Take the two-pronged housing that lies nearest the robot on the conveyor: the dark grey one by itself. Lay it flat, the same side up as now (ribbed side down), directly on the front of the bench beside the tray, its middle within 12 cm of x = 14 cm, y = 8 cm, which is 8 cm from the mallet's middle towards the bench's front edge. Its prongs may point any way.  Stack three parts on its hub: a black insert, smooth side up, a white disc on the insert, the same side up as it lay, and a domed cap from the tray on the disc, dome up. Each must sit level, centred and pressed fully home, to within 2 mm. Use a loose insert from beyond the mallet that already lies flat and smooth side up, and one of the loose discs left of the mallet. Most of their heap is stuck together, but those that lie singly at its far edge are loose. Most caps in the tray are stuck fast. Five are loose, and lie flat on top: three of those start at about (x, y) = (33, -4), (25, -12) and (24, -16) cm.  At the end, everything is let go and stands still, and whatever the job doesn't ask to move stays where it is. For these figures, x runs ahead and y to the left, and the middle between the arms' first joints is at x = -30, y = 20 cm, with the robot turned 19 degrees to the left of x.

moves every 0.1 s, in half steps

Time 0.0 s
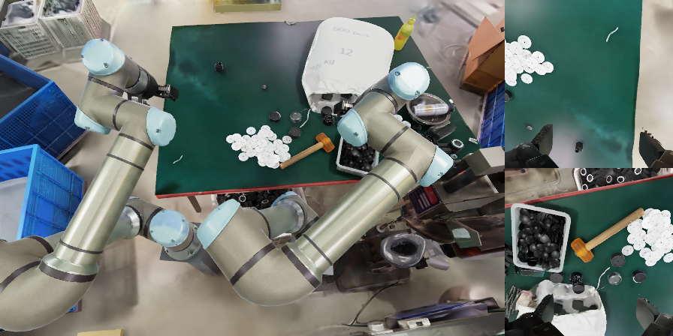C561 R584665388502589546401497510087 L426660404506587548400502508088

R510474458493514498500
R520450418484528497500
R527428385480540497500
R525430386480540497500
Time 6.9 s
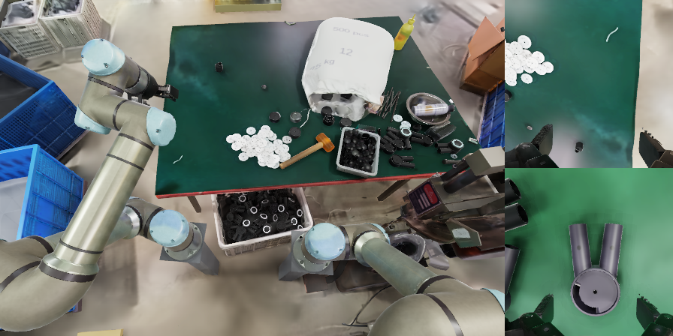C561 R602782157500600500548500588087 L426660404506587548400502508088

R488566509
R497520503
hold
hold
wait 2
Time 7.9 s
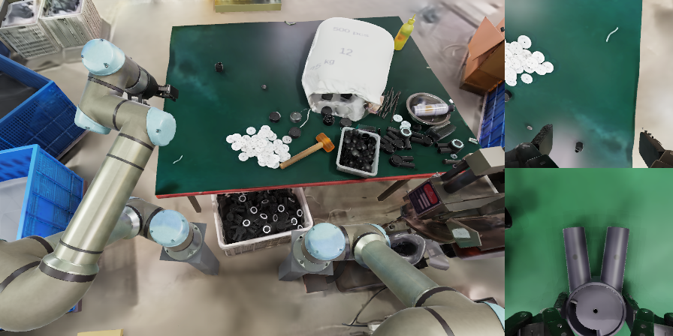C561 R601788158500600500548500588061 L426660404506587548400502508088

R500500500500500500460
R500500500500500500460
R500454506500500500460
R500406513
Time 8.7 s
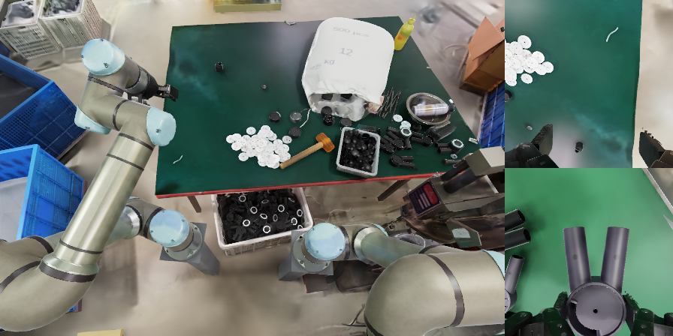C561 R600761166500600500547500588061 L426660404506587548400502508088

R502408589500492500490
R500412596500490500490
R500422603500486500490
R499426605500488500490
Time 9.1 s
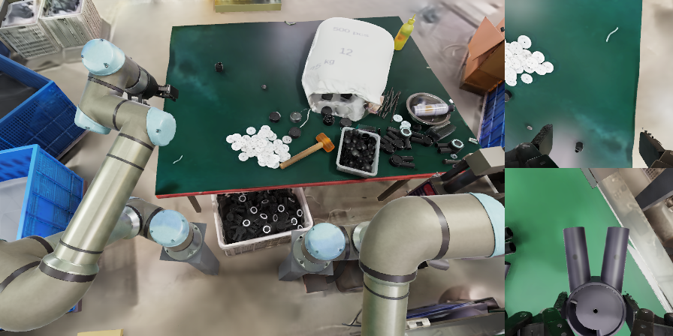C561 R601746183500600500541500591061 L426660404506587548400502508088

R498430610500488500490
R497432612500488500490
R497432612500486500490
R497434610500486500490
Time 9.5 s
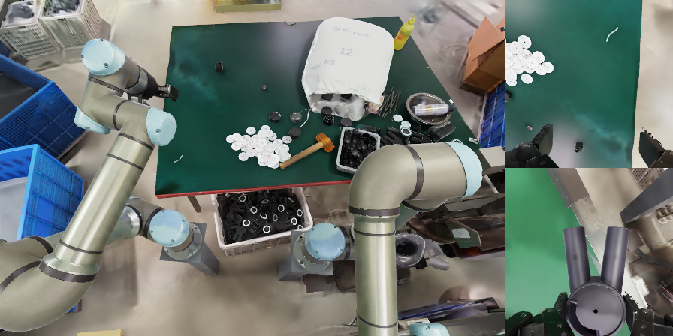C561 R600733204500600500534500594061 L426660404506587548400502508088

R495432611500486500490
R495432611500486500490
R495430611500486500490
R496430608500486500490
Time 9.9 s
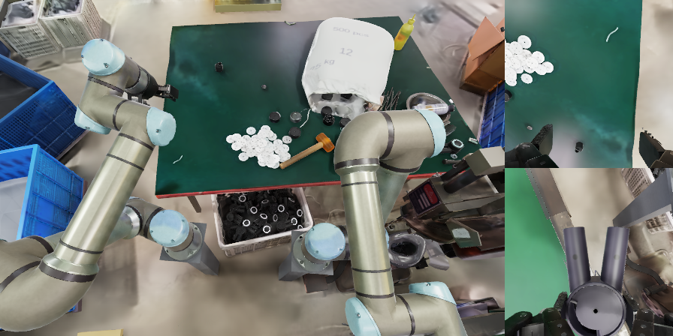C561 R599720224500600500526500597061 L426660404506587548400502508088

R500428607500488500490
R503428606500490500490
R506426607500492500490
R504430607500492500490
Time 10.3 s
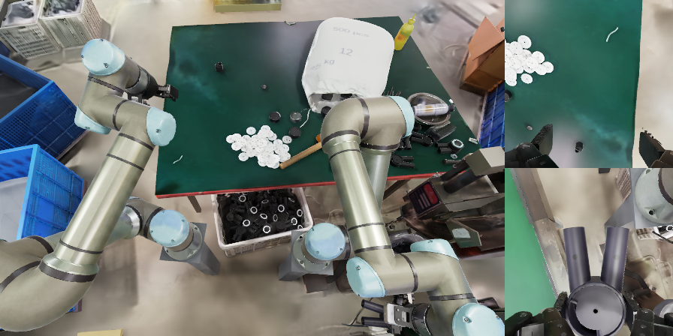C561 R600709241500600500520500598061 L426660404506587548400502508088

R503430610500492500490
R503432610500492500490
R503430610500490500490
R500430609500488500490
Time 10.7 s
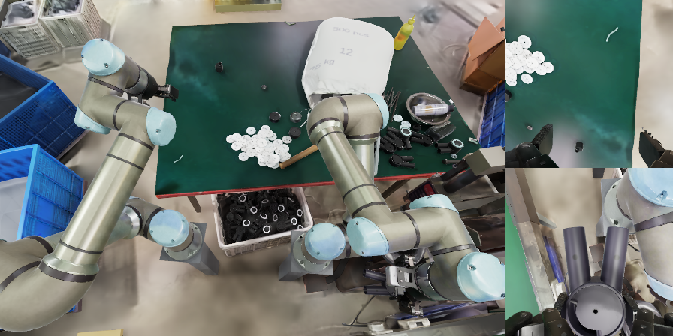C561 R600695264500600501514499599061 L426660404506587548400502508088

R505424603500486500490
R508420602500484500490
R516418599500476500490
R517422603498470501490
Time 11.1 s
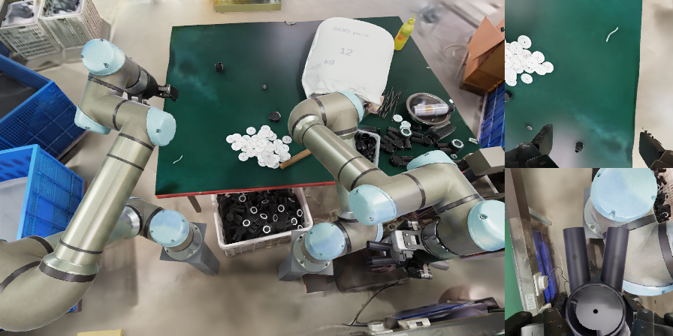C561 R602681282500600500502500600061 L426660404506587548400502508088

R513428602500462500490
R506432602500460500490
R495434600500458500490
R489434600500456500490
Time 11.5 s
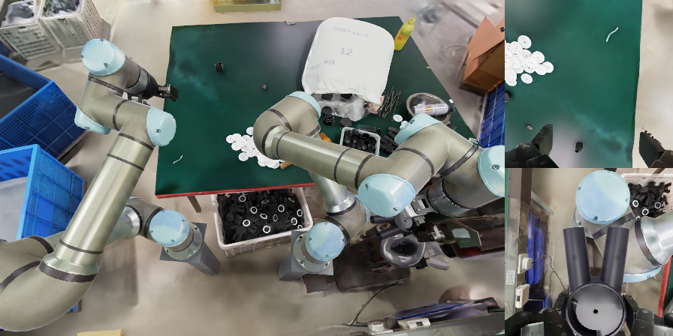C561 R603668301500600500477500597061 L426660404506587548400502508088

R477436592500456500490
R473438587500456500490
R466440579500456500490
R461440577500456500490
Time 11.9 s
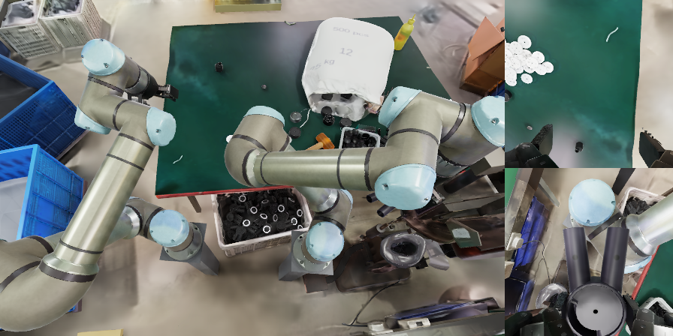C561 R597657317500600500451500587061 L426660404506587548400502508088

R448436571500456500490
R441434571500456500490
R433428572500456500490
R432426575500458500490
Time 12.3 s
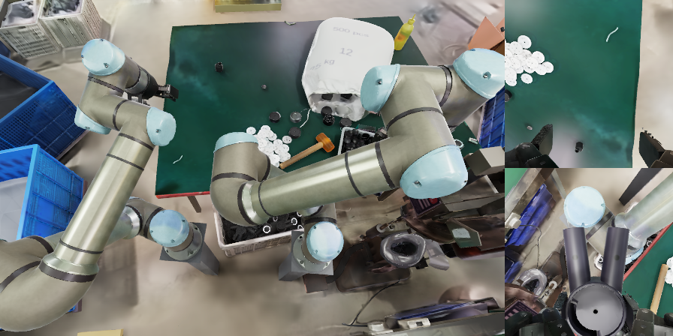C561 R586645330500600500429500570061 L426660404506587548400502508088

R428424576500462500490
R428426576500464500490
R424426576498468501490
R420428573498470501490
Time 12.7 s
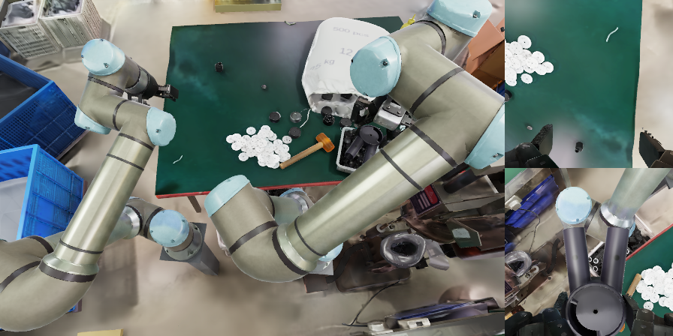C561 R573631344500600500415500552061 L426660404506587548400502508088

R449454545498484501490
R479482519500494500490
hold
hold
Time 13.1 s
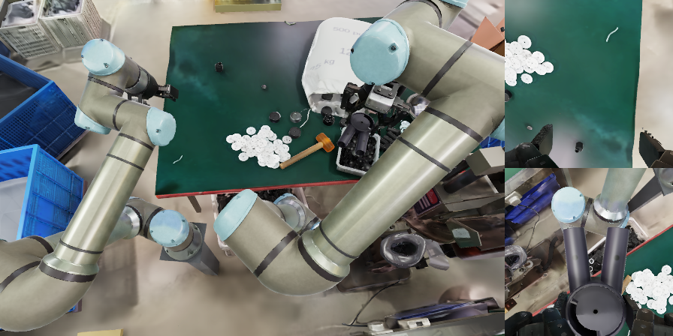C561 R568627348500600500412500548061 L426660404506587548400502508088

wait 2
R507504506
R518512519
R534528539500504500490
R550546558500506500490
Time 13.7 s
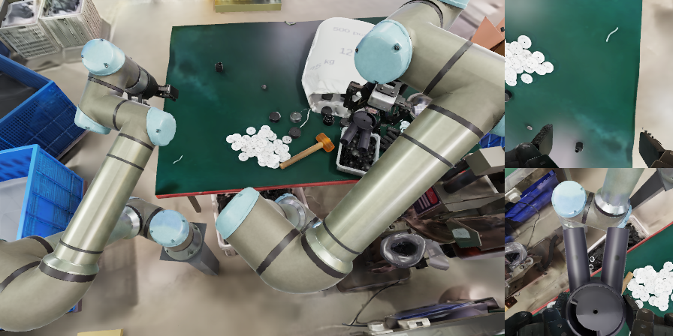C561 R572630352500600500413500549061 L426660404506587548400502508088

R563564577500508500490
R571584591500510500490
R575604602501512502490
R573624609501512502490
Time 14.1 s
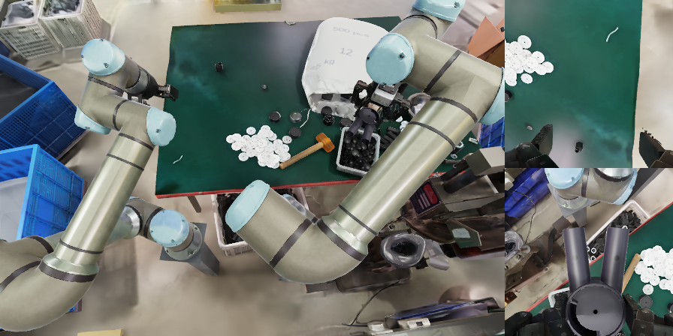C561 R585646369500600500416500555061 L426660404506587548400502508088

R568642613500514500490
R559660610500514500490
R548676604498516501490
R533688594498516501490
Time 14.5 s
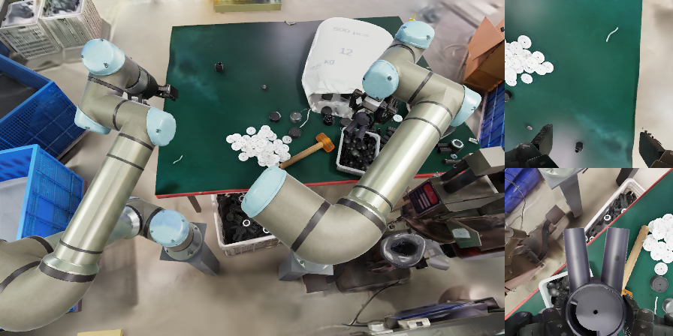C561 R595675389500600500422500562061 L426660404506587548400502508088

R516698584498516501490
R502702568500516500490
R489700549500516500490
R476694533500516500490
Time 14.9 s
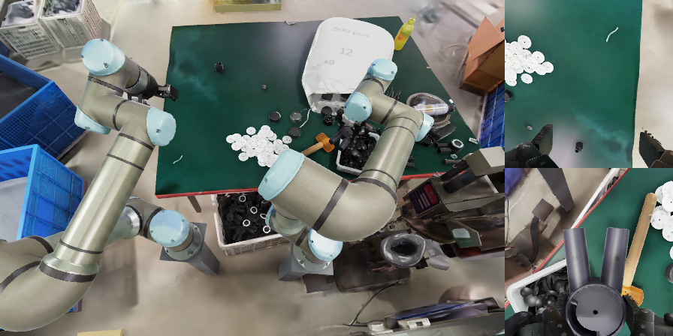C561 R596711400500600500429500570061 L426660404506587548400502508088

R465684515500516500490
R458672501500514500490
R452654490500514500490
R450636480500512500490
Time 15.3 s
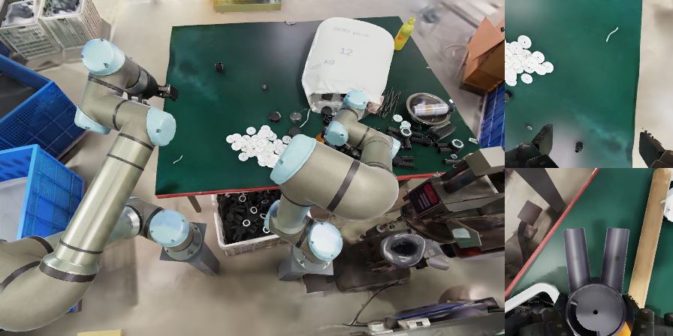C561 R589739401500600500434500576061 L426660404506587548400502508088

R452616475500512500490
R457596471500510500490
R462574474498508501490
R471552479
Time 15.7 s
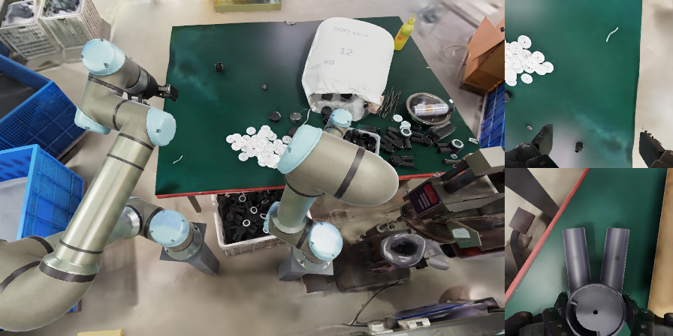C561 R581757396500600500440500580061 L426660404506587548400502508088

R482530486
R493514494
R499504498
hold
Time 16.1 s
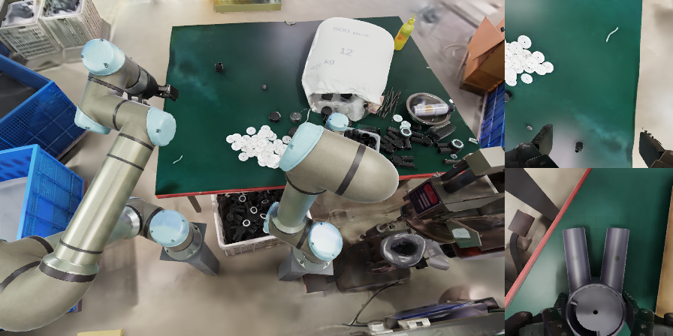C561 R579761395500600500440500580061 L426660404506587548400502508088

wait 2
R500502500
R500504500
R500506500
R499506498
R497506499
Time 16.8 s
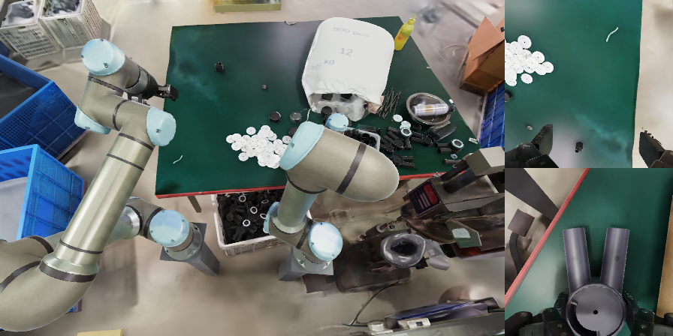C561 R579762395500600500440500580061 L426660404506587548400502508088

R497506499
R499508498
R500500500
R500500500
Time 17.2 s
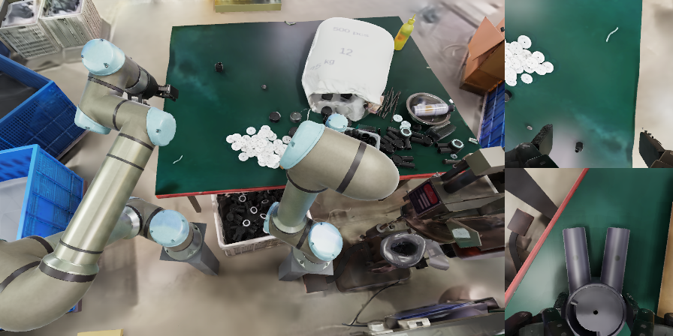C561 R579763395500600500440500580061 L426660404506587548400502508088

R499496498
hold
R500498500500500500514
R500500500500500500513
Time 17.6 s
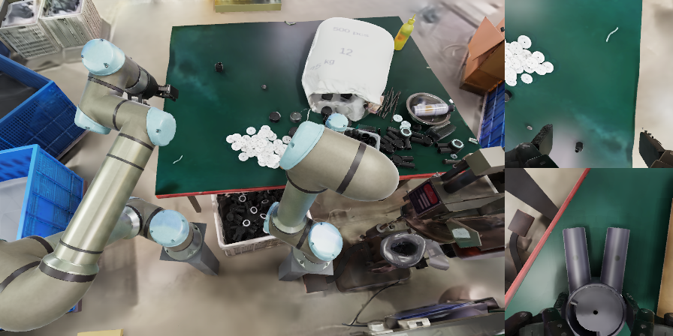C561 R579762395500600500440500580064 L426660404506587548400502508088

R500500500500500500513
R500500500500500500507
hold
hold
R498452505
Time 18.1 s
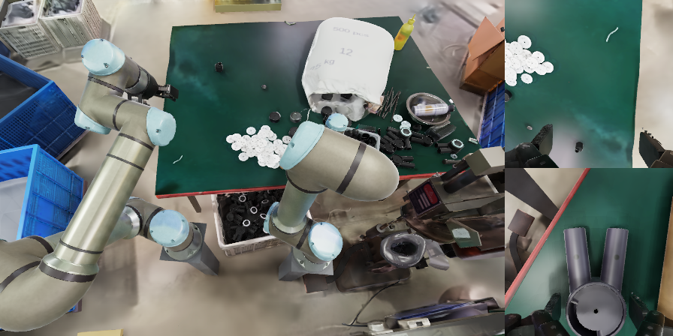C561 R579762395500600500440500580074 L426660404506587548400502508088

R495404508
R485372533
R476380550502502499500
R461400579
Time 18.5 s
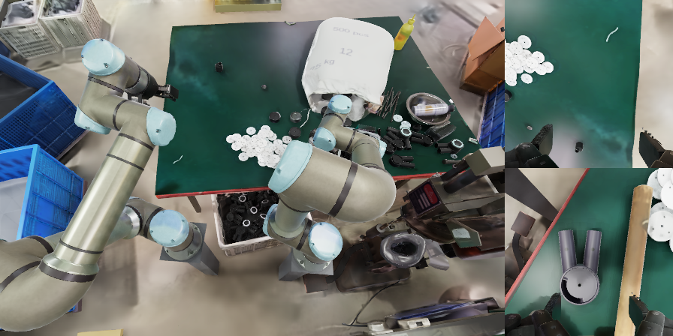C561 R577744400500600500440500580074 L426660404506587548400502508088

R455416590
R466454564
R486482526
hold
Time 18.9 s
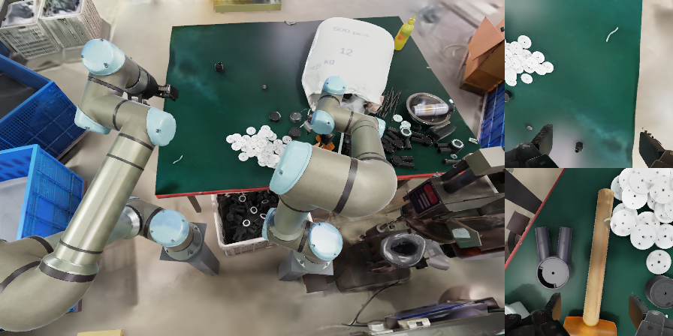C561 R571733411500600500441500581074 L426660404506587548400502508088

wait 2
R494508519
R478530566
R452562623
R427592653
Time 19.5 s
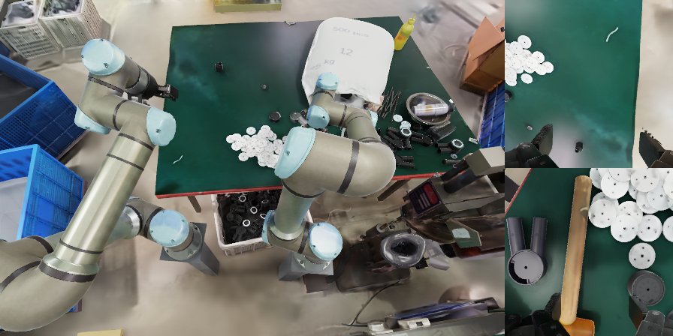C561 R566740425500600500441500581074 L426660404506587548400502508088

R418602644
R433582600
R466542547
R492512512
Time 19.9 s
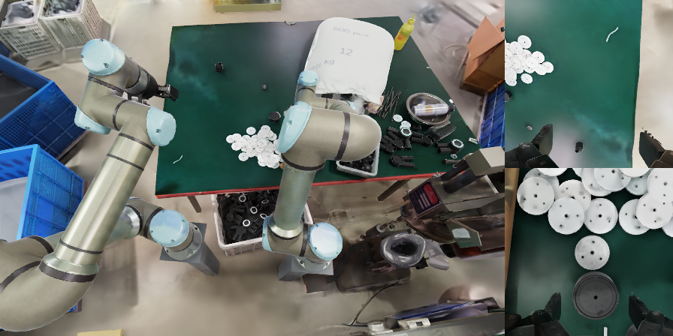C561 R556753441500600500441500581074 L426660404506587548400502508088

hold
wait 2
R499518503
R500554504
R500570504
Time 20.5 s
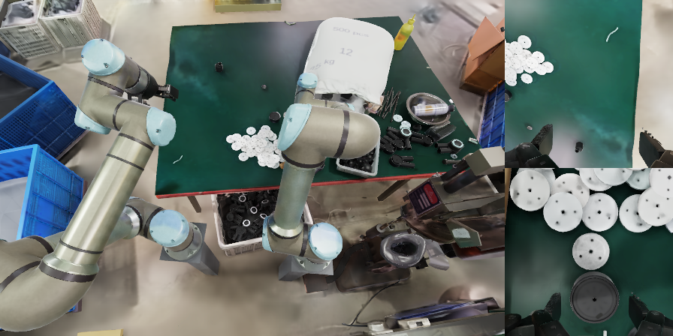C561 R556756441500600501441500581074 L426660404506587548400502508088

R498548501
R499514498
hold
hold
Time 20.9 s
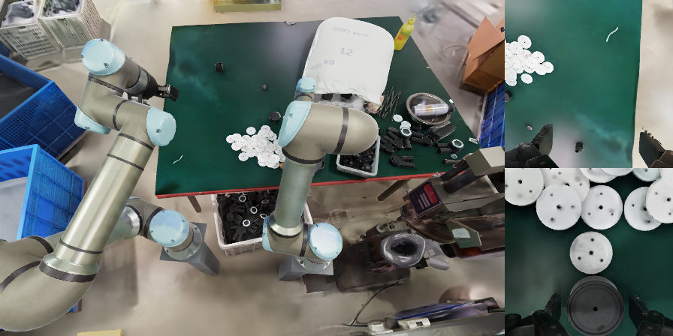C561 R556762441500600500441500581074 L426660404506587548400502508088

hold
hold
R500500500500500500460
R500500500498500501460
R500500500498500501460
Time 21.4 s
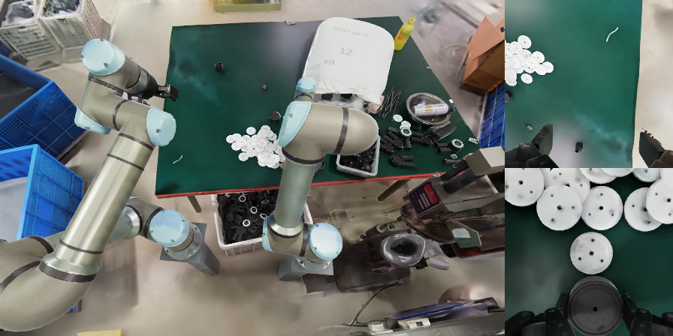C561 R556762441500600500441500581058 L426660404506587548400502508088

R500500500500500500460
R500502500500500500460
R500502500500500500460
hold
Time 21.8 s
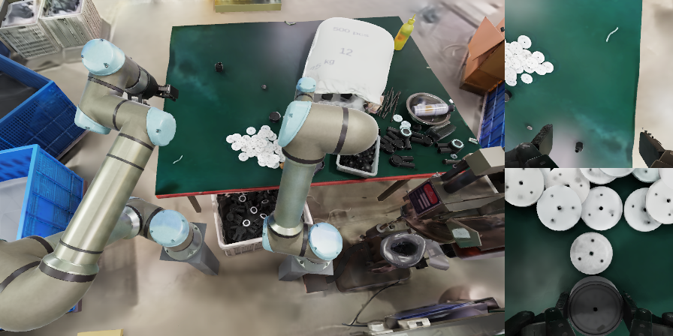C561 R556762441500600500441500581058 L426660404506587548400502508088

hold
hold
R505454490
R511406479
R526380450
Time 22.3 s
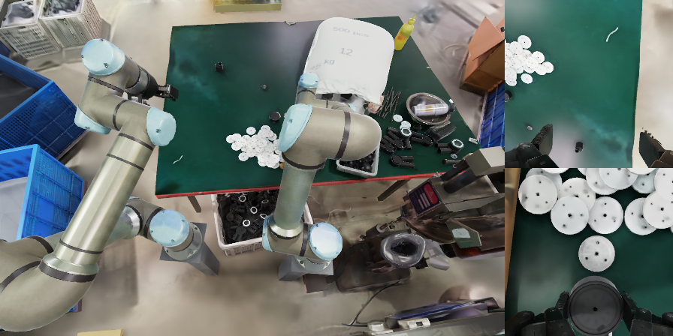C561 R557755440500600499441500581058 L426660404506587548400502508088

R536392431
R545412408
R548420405
R531452435
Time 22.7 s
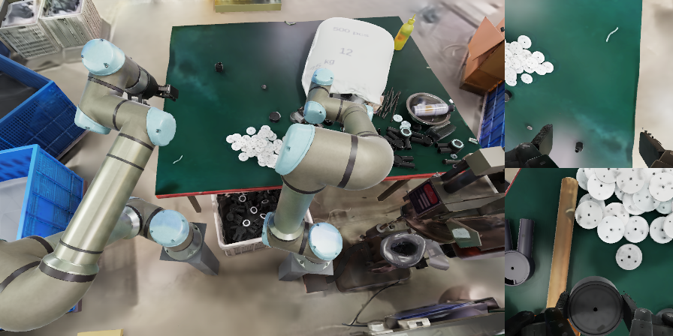C561 R564738425500600500441500581058 L426660404506587548400502508088

R515478471
R499500498
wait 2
R511508485
R535528446
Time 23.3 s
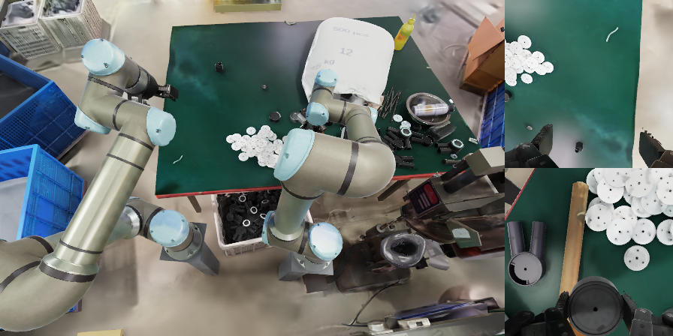C561 R567736420500600500441500581058 L426660404506587548400502508088

R562550398
R571564364
R559562367
R536544403
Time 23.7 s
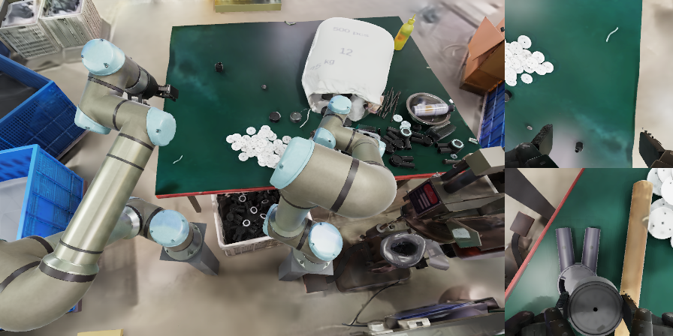C561 R578747398500600500441500581058 L426660404506587548400502508088

R515520454
R505504490
hold
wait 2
R501516502
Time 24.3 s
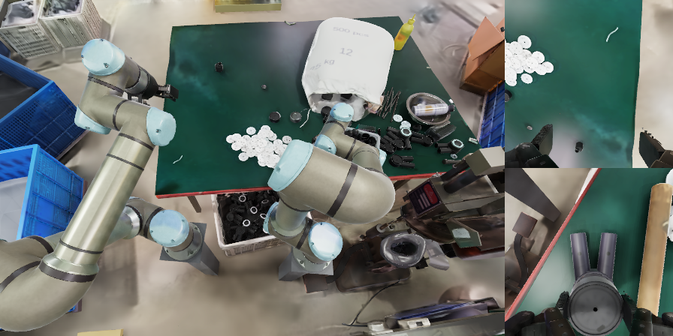C561 R579748395500600500441500581058 L426660404506587548400502508088

R501546504
R501560502
R500540500
R500512500
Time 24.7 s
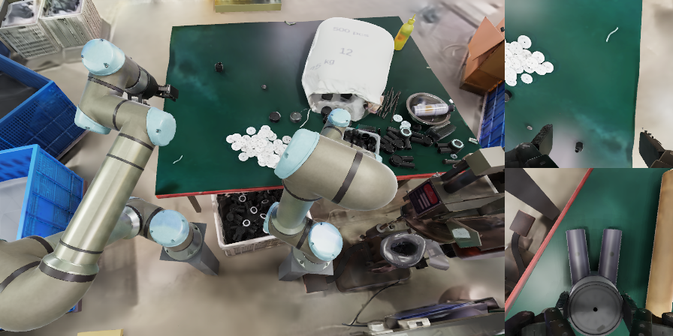C561 R580756395500600500441500581058 L426660404506587548400502508088

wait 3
R497502497
R497504497
R496504495
R496504495
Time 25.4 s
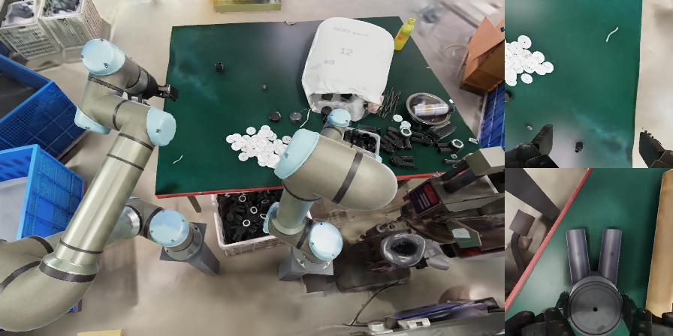C561 R580756395500600500441500581058 L426660404506587548400502508088

R496504495
R496504495
R496504495
R496504495
R496504495
R496504495
R496504495
R496504495
R499502498498500501514
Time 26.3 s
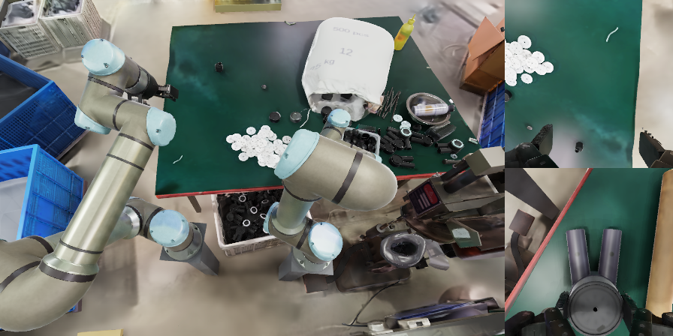C561 R580756395500600501441500581058 L426660404506587548400502508088

R500500500498500501512
R494454502498500501512
R491406504500500500506
R475374524
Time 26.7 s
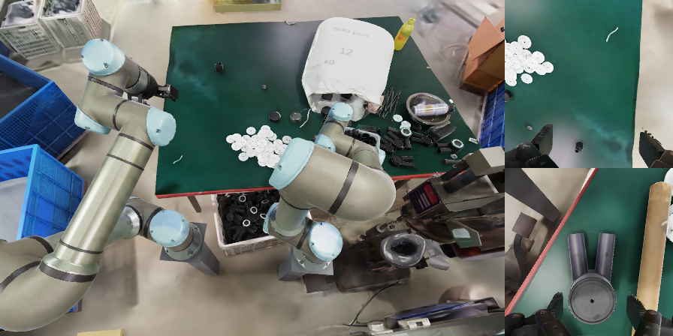C561 R578746396500600499441500581070 L426660404506587548400502508088

R464382539
R444400566502500499485
R433416577502500499485
R452454554500500500487
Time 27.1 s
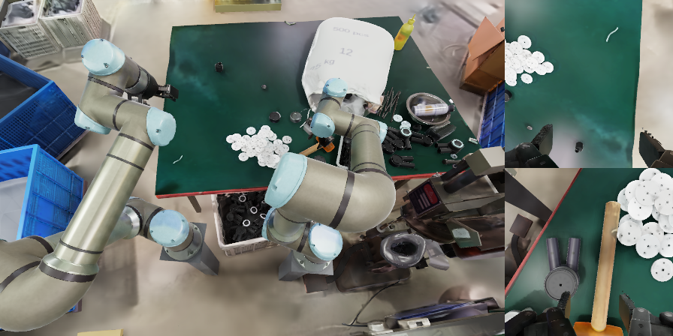C561 R570730405500600500441500581055 L426660404506587548400502508088

R479480523
hold
hold
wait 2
R491512516
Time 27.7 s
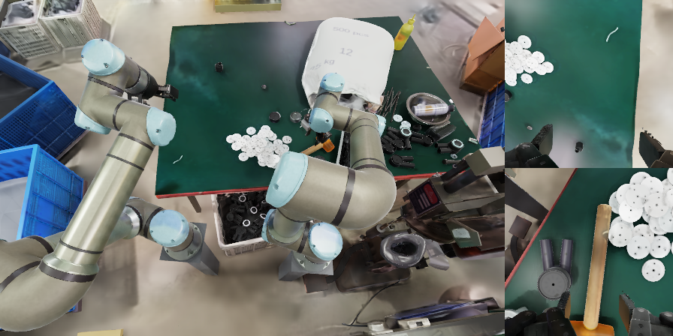C561 R567728408500600500441500581055 L426660404506587548400502508088

R466546558
R428594604
R396630627
R386638611
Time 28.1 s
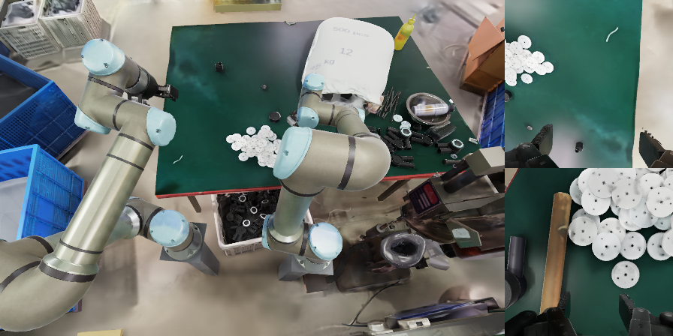C561 R554744426500600500441500581055 L426660404506587548400502508088

R410606574
R454554532
R488514507
hold
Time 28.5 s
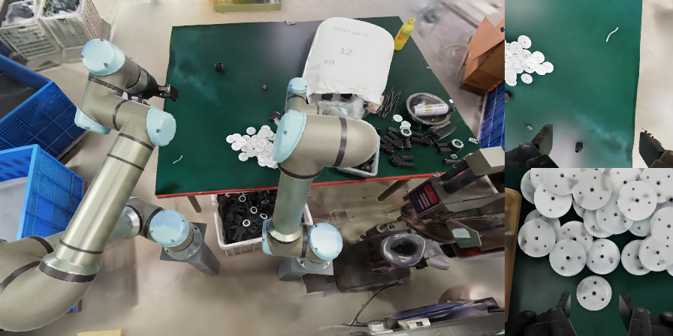C561 R546755432500600500441500581055 L426660404506587548400502508088

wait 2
R501518502
R501554504
R501570502
R500548500
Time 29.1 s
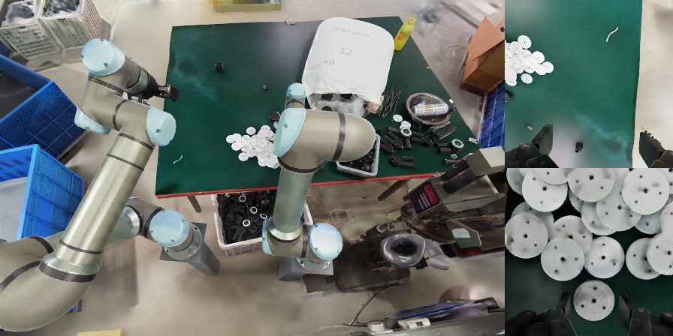C561 R546762433500600500441500581055 L426660404506587548400502508088

R500516500
hold
hold
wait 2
R500500500500500500489
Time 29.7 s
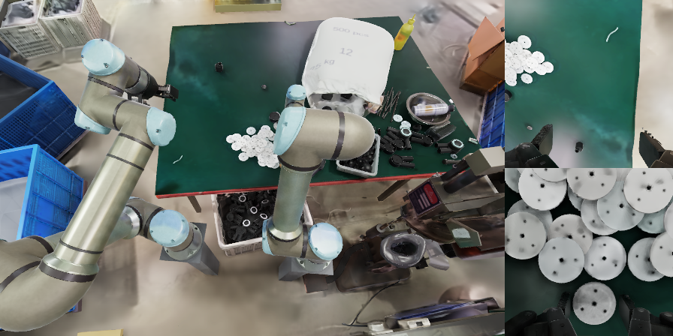C561 R546764433500600500441500581055 L426660404506587548400502508088

R500500500500500500489
R500500500500500500490
hold
hold
hold
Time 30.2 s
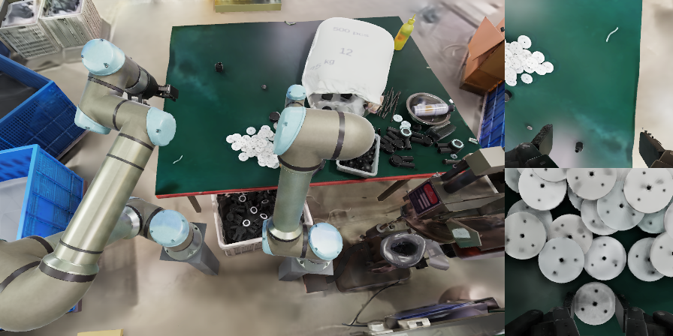C561 R546764433500600500441500581046 L426660404506587548400502508088

R507452491500500500484
R513404484500500500484
R537390456502500499484
R552414433
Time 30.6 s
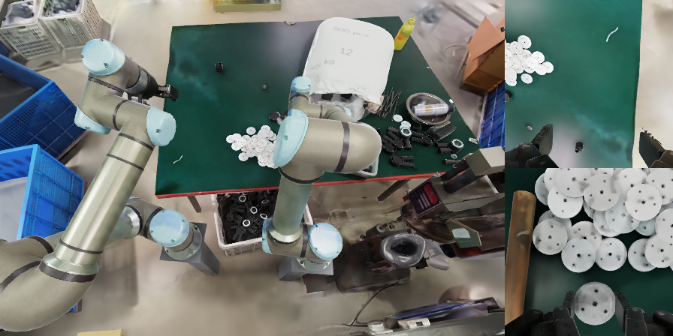C561 R550750428500600500441500581046 L426660404506587548400502508088

R566434413
R566432415
R568434414
R568434413
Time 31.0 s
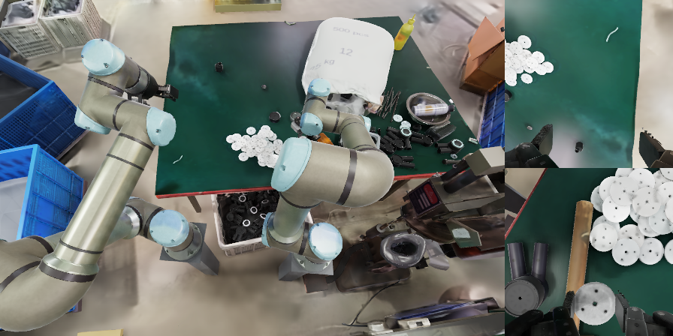C561 R562737412500600500441500581046 L426660404506587548400502508088

R566434413
R566434413
R566434413
R566434413
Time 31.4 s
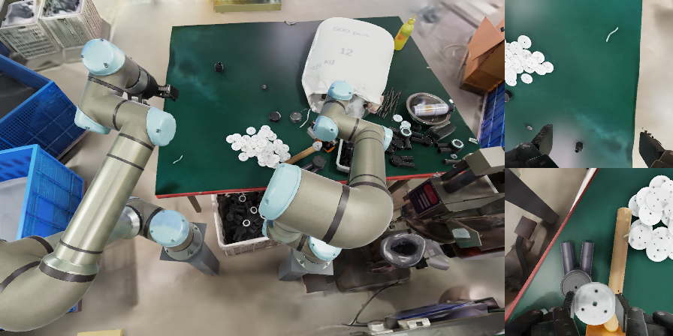C561 R574725397500600500441500581046 L426660404506587548400502508088

R541458444
R519482476
hold
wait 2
R501514504
